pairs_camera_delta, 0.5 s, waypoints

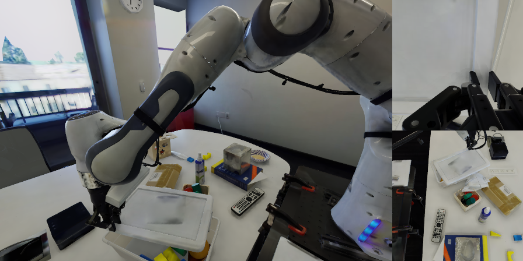R -247 285 479, 3 94 35, -25 35 -90, 19. Camera 591, -2 -93 -36

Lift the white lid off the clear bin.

position x=+36 y=+9 z=-32 rotation rx=-0.5 ry=-36.4 rz=-13.3 grip=-19
